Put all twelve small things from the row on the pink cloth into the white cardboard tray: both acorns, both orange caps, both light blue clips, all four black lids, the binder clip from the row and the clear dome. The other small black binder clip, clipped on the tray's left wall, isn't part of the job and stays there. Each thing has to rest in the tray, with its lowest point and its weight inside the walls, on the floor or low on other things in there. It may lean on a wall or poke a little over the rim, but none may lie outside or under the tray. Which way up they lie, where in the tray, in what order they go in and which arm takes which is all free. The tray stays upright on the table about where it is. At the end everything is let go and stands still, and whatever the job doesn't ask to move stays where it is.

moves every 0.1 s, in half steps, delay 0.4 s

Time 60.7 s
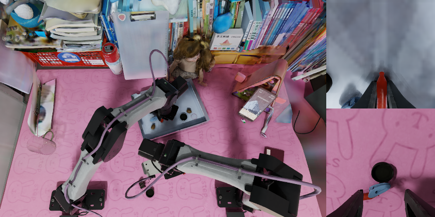C568 R507691270500600500470500595044 L504700322499600499591501458009

L502498502
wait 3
R502522500 L502498502502500500514
R504544498 L500498502502500500511
R504562498 L500468502502500500509
R508570497 L498440498
R502548500 L489414491
R498526500 L477402483
R498508502 L450416463
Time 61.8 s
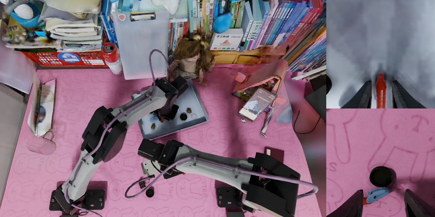C568 R507695269500600500470500595044 L504700323500600500591500458020

R504506500 L431424456
R508506497 L417444449500498500525
R510506497 L419462455502498498525
R510504497 L425476457504498496514
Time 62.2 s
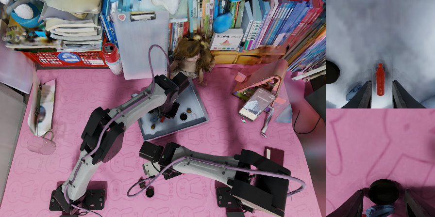C568 R507701270500600500470500595044 L503693322500600500591500459020

R506500498 L429482458506498496500
R502498500502500500474 L433480460508498494500
R500498500502500500474 L434480464508498494500
R502496500500500500485 L434480464508500494500
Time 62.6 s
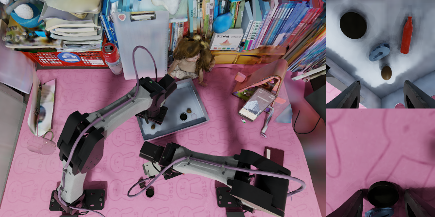C568 R508702269500600500470500595044 L488688314497600497593501462045

R502492500500500500488 L431484462508500495500
R502472500500500500488 L429486460506500496500
R502450500500500500488 L429486458506500496500
R502430500 L427486459506500496500
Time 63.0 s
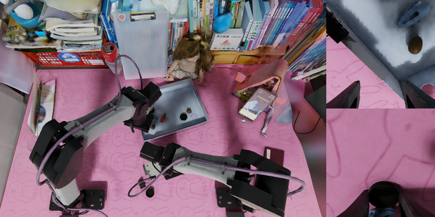C568 R508702269500600500470500595030 L478688307498600497594501465045

R494420502 L433488460506500498500
R494434502 L452488471
R500458500 L460490476
R506478498 L465490478502504498500
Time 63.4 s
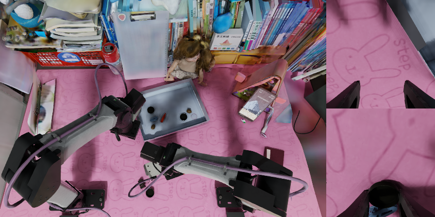C568 R509699269501600500470501595030 L465688300498600498595501469045

R504484498 L462490476
R498484500 L468488476
R496484502 L475484478502504500500
R494484502 L479484479
